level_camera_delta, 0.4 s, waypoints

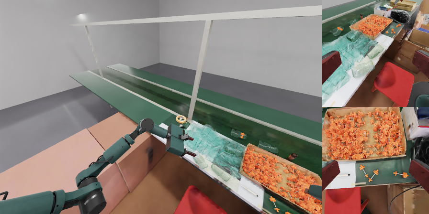R 644 551 131, 39 82 41, 72 0 -70, 86. L 164 507 349, 88 47 -10, -11 -1 -99, 86. Base. Head 0 36. Camera 780, 0 58 81, 100 0 0

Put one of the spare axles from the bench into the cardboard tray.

R500500500500500500500 L500500500500500500500 B515494514
